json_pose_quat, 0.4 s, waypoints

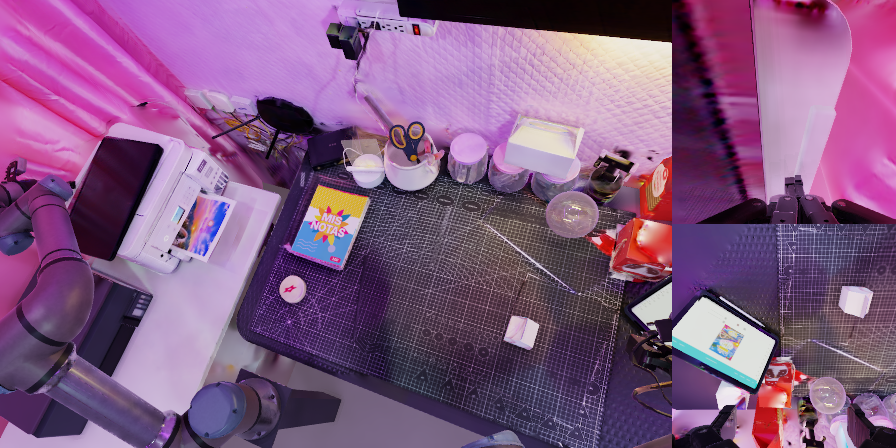R 374 -425 419, 47 -1 -88, 3 100 0, 88. L 402 1079 235, 57 9 -81, -4 100 9, 0. Camera 192 -152 1210, 27 35 -90, 33 -91 -25
{"right": {"position": [0.374, -0.425, 0.419], "rotation": [0.241, 0.014, 0.970, -0.002], "gripper": 0.088}, "left": {"position": [0.402, 1.079, 0.235], "rotation": [0.301, -0.008, 0.952, 0.047], "gripper": 0.000}}

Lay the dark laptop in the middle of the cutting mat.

{"left": {"position": [0.404, 1.056, 0.224], "rotation": [0.301, -0.008, 0.952, 0.046]}}
